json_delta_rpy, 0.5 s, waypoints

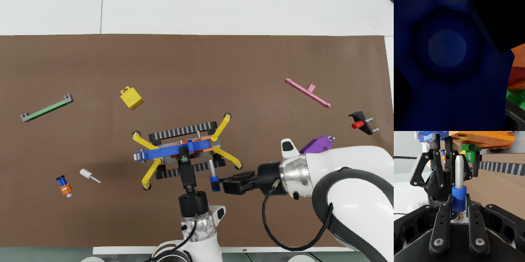R 383 -58 208, -16 84 -52, 12 -51 -85, 22. L 469 34 202, 98 19 1, 0 1 -100, 21. Camera 462 0 748, 11 0 -99, 0 -100 0

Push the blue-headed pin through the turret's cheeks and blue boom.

{"right": {"position": {"x": 13.9, "y": 5.2, "z": -1.4}, "rotation": {"roll": 1.3, "pitch": 1.0, "yaw": -1.0}, "grip": 0.01}, "left": {"position": {"x": 0.0, "y": -0.1, "z": 0.0}, "rotation": {"roll": 0.0, "pitch": 0.0, "yaw": -0.1}, "grip": 0.00}}
